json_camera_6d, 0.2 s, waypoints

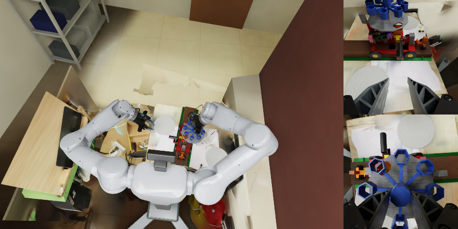R 144 86 1254, -26 39 88, 29 -84 46, 27. L -123 82 1277, 68 46 57, -19 86 -47, 28. Camera 1355, 2 -48 -88
{"right": {"position": [0.144, 0.086, 1.254], "rotation": [-0.921, -0.374, -0.109, 0.286, -0.840, 0.461], "gripper": 0.027}, "left": {"position": [-0.123, 0.082, 1.277], "rotation": [0.706, -0.214, -0.675, -0.189, 0.862, -0.470], "gripper": 0.028}}

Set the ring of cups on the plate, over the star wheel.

{"right": {"position": [0.143, 0.086, 1.256], "rotation": [-0.921, -0.373, -0.112, 0.285, -0.840, 0.461], "gripper": 0.000}, "left": {"position": [-0.123, 0.083, 1.277], "rotation": [0.706, -0.212, -0.676, -0.189, 0.863, -0.469], "gripper": 0.028}}
